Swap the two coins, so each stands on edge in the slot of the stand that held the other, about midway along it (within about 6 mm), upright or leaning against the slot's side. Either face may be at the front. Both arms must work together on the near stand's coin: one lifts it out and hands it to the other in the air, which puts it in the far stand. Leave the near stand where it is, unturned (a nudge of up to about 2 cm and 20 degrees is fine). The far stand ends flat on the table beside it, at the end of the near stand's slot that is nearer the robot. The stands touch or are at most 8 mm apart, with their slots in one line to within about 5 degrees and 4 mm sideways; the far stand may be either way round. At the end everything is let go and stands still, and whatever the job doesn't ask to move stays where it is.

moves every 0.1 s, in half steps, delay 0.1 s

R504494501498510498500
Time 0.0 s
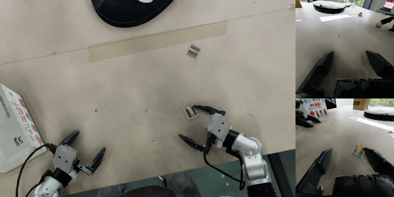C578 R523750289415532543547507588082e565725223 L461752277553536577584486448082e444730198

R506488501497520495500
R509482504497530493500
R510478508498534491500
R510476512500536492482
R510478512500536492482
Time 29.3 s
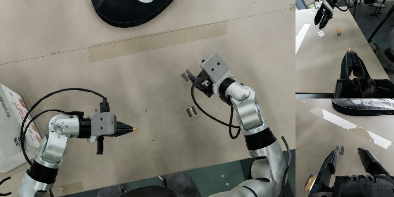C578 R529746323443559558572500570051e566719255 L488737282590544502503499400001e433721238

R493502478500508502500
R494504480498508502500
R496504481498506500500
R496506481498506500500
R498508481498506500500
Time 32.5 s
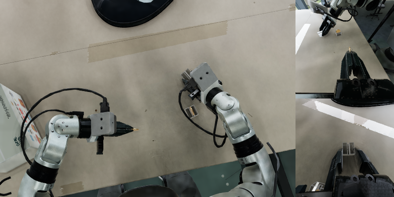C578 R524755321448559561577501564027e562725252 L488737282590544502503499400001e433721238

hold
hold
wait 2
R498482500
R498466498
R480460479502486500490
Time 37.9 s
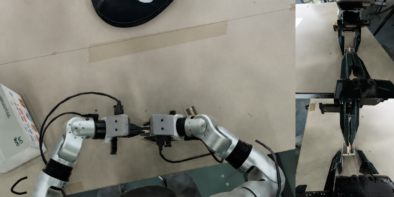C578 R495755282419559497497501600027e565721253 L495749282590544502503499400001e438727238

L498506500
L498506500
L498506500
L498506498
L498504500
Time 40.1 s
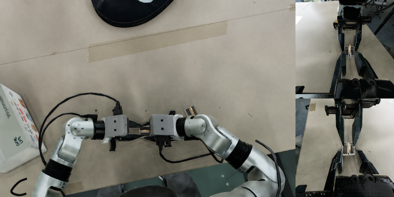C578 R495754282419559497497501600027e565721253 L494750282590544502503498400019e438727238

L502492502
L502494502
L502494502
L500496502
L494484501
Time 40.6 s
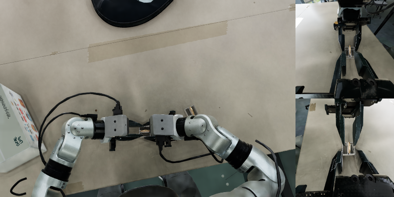C578 R495754282419559497497501600027e565721253 L494750282590544502503500400019e438727238

L488470499
L480456496498500498510
L477452495498500498510
R504492499500504500490 L475452492498500498516
R508484500500508500490 L477454493498500498512
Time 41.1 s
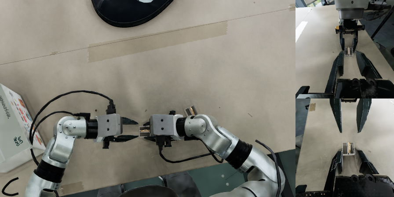C578 R495754282419559497497501600027e565721252 L490742282590544503503500400031e435724238

R519480498500522500490 L487470495498500498506
R529484498498532498490 L494486499
R535486498500538498490
R539488500502540500490
R541490501502542500490
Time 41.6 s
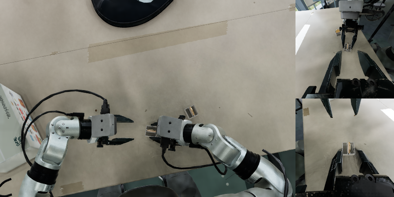C578 R500751282420559513518502598027e569721246 L488738281590543502502500400039e433722237

R540490503502542498490
R539490500502542500490
R539492498500542500490
R539494500500542500490
R541496501500542498490
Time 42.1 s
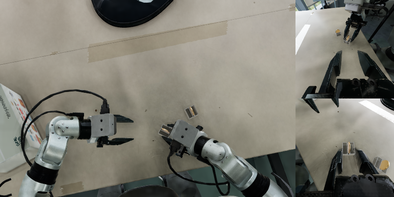C578 R509750282428559537546501589027e571721234 L488737281590543502502500400039e433722237

R541500499500542498490
R542500497500542500490
R542502497500542500490e496492454
R544504497500542500490e495490458
R541506499500540500490
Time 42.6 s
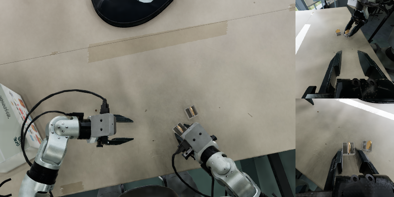C578 R519750283447559561575500566027e568722222 L488738281590543502503500400039e433722237

R538506502500536502490
R525506499498524500490
R520508500498516500490
R518510500496510499490e509490496
R518512500496510501490e511486498
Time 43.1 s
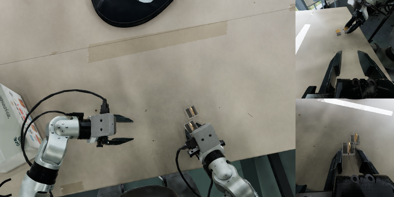C578 R526750285461558572588499548027e566722216 L488738281590543502503500400039e433722237

R516510500496508501490
R515510499498506502490
R515510499
R512512501496502499490
R510510500
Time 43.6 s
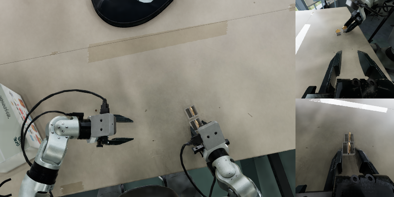C578 R530752287465558574590500543027e568720217 L488738281590543502503500400039e433722237

R505510495
R502508492e508488500
R500506492e508490500
R498506491
R498506489
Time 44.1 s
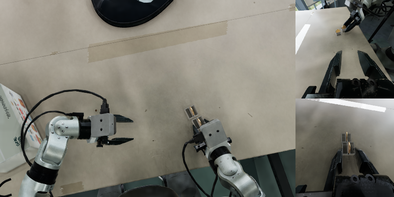C578 R531752288465558574590500543027e569719217 L488738281590543502503500400039e433722237

R498506489
R497504493
R497502495
hold
hold
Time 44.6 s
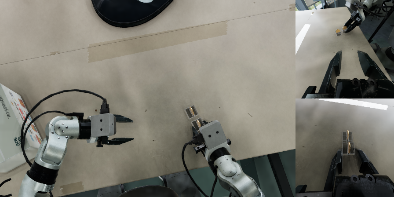C578 R531753287465559573590501543027e569719217 L488738281590543502503500400039e433722237

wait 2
R499502506
R498506510
R498506510
R501510506
R500510508
R499514506
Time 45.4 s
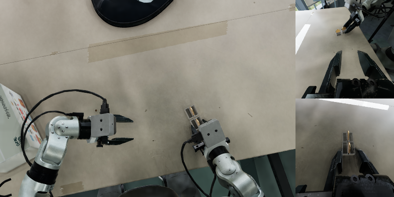C578 R530753288465559573590501543027e568720218 L488738281590543502503500400039e433722237

R499512506e506498510
R499508504e507496508
R500506502
R500500500500500500490
hold
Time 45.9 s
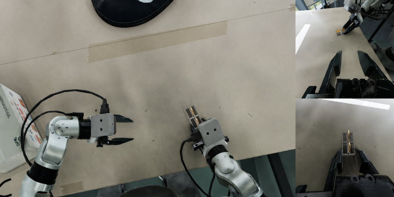C578 R530755289465558573590500543027e569720220 L488738281590543502503500400039e433722237

hold
hold
hold
R500500500500500500519
R500500500500500500519
R500500500500500500515
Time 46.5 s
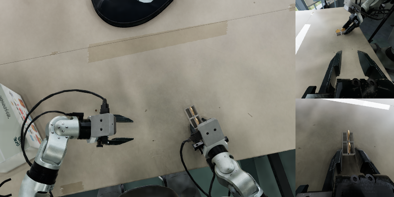C578 R530755289465559573590500543037e569720220 L488738281590543502503500400039e433722237

hold
hold
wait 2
R500484502505498503500
R500470502509496506500
R503450507516494510507
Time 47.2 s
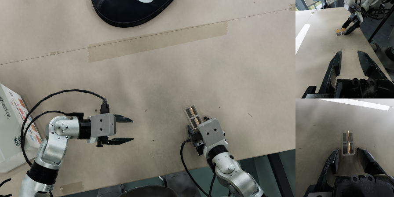C578 R530754289464558574590500544045e570719219 L488738281590543502503500400039e433722237

R506438510520492511507
R512440513520492511511
R515444514518494510509
R510464510513496507505e511478496
R507482508507498504500e510486502
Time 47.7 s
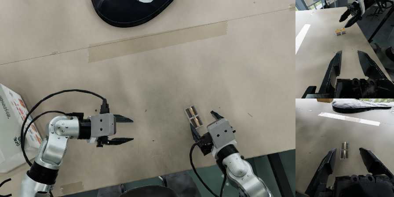C578 R532744290457547577588501548059e572714216 L488738281590543502503500400039e433722237

R501494504
hold
hold
hold
hold
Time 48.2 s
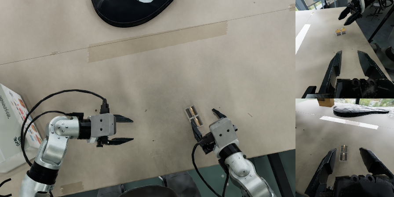C578 R532741291455543578587501549059e573713216 L488738281590543502503500400039e433722237

hold
hold
hold
hold
hold
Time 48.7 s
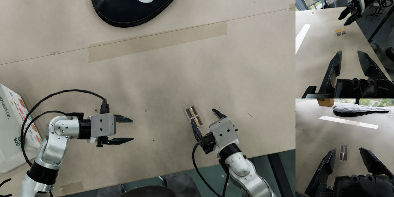C578 R532741291455544578587501549059e573713216 L488738281590543502503500400039e433722237

hold
hold
hold
hold
hold
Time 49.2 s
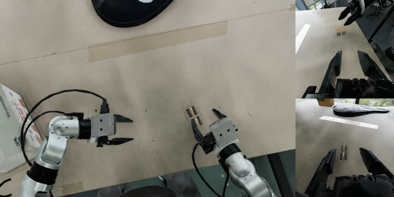C578 R532741291455544578587501549059e573713216 L488738281590543502503500400039e433722237

hold
hold
hold
hold
hold
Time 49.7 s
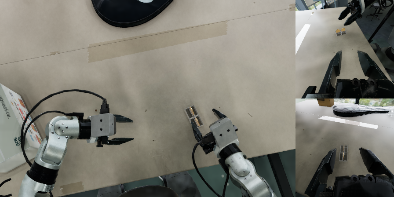C578 R532741291455544578587501549059e573713216 L488738281590543502503500400039e433722237

done
